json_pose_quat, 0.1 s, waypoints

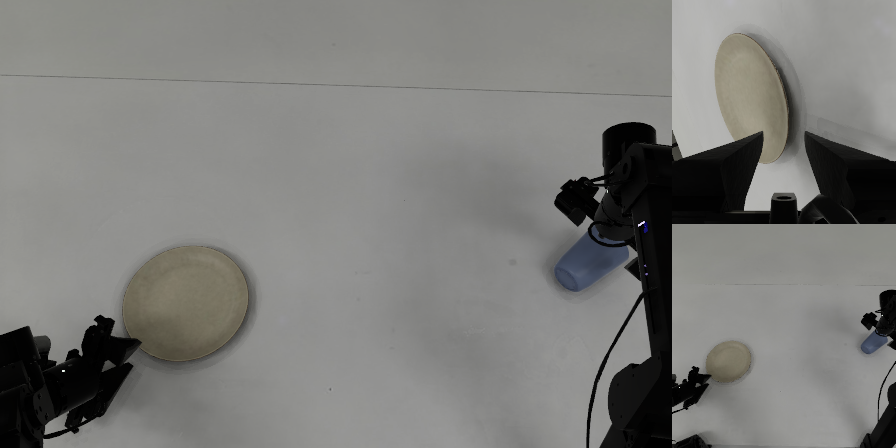R 416 -382 89, 16 -21 -96, 77 63 -1, 88. L 238 294 44, 60 -38 -71, -61 36 -71, 40. Camera -34 6 883, 51 1 -86, 3 -100 1
{"right": {"position": [0.416, -0.382, 0.089], "rotation": [0.120, 0.423, 0.896, -0.061], "gripper": 0.088}, "left": {"position": [0.238, 0.294, 0.044], "rotation": [0.181, -0.452, 0.805, -0.339], "gripper": 0.040}}

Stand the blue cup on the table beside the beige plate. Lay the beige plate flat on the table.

{"right": {"position": [0.416, -0.383, 0.089], "rotation": [0.123, 0.422, 0.896, -0.063]}, "left": {"rotation": [0.183, -0.451, 0.806, -0.338]}}
